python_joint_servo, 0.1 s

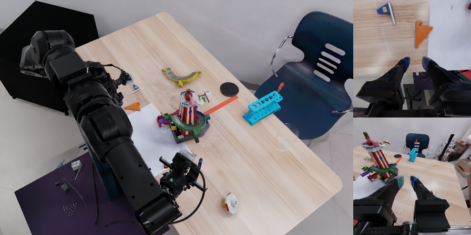R joints 2 84 -77 107 68 -19 54, 226 -228 204, 92 30 -26, 31 -95 1, 15. L joints 22 -45 19 106 -40 21 52, 167 214 57, 25 -2 -97, -10 -100 0, 29. Camera -98 -572 1094, 33 47 -82, 83 -56 1
right.servo_j([0.027, 1.459, -1.340, 1.864, 1.195, -0.339, 0.940])
right.gripper.move(0.015)
left.servo_j([0.379, -0.788, 0.335, 1.853, -0.696, 0.368, 0.914])
left.gripper.move(0.029)

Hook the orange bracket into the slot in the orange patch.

left.servo_j([0.379, -0.781, 0.338, 1.852, -0.695, 0.358, 0.898])
left.gripper.move(0.030)
